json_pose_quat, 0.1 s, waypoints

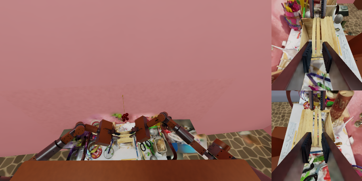R 367 28 144, -5 68 -74, 100 8 0, 19. L 361 130 138, 6 -74 -67, -100 -8 0, 19. Base. Camera 55 1 871, 75 -1 -66, -1 -100 1
{"right": {"position": [0.367, 0.028, 0.144], "rotation": [0.266, -0.630, -0.686, -0.248], "gripper": 0.019}, "left": {"position": [0.361, 0.130, 0.138], "rotation": [0.275, 0.672, -0.620, 0.299], "gripper": 0.019}, "base": [0.000, 0.000, 0.000]}

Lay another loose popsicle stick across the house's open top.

{"right": {"position": [0.368, 0.028, 0.144], "rotation": [0.271, -0.628, -0.684, -0.253]}, "left": {"position": [0.360, 0.128, 0.139], "rotation": [0.275, 0.672, -0.619, 0.298], "gripper": 0.018}, "base": [0.000, 0.000, 0.001]}
